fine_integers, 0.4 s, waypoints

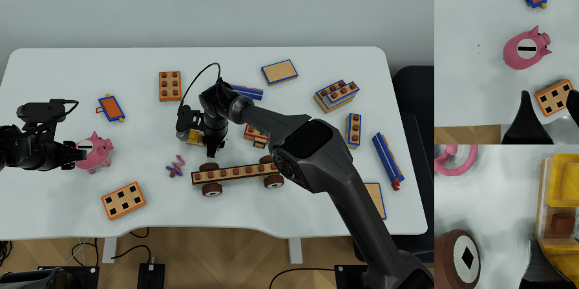R 375 3 16, 0 -1 -100, 98 -17 0, 31. L 257 321 201, 34 0 -94, 0 -100 0, 44. Camera -3 6 854, 40 -1 -92, 0 -100 1
37498,330,1561,24026,20159,-54,3110,25748,32122,20118,30934,59,5398,4361

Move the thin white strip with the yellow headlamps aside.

37629,395,1546,24003,20144,-24,4530,25835,32132,20147,30927,60,5464,4386
